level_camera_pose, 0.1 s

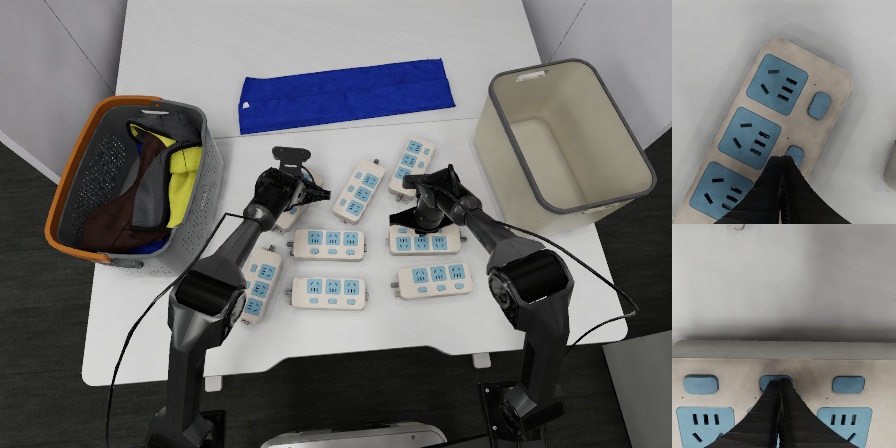R 184 963 368, 1 100 -2, 100 -1 3, 0. L -104 939 455, 4 92 39, 99 1 -13, 0. Camera 1004, -2 93 37, 100 2 0
R546741342501600498600499503000 L474735364504592539599501487000

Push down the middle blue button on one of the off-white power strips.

R546742342501600497600499503000 L476733366505591541599500486000
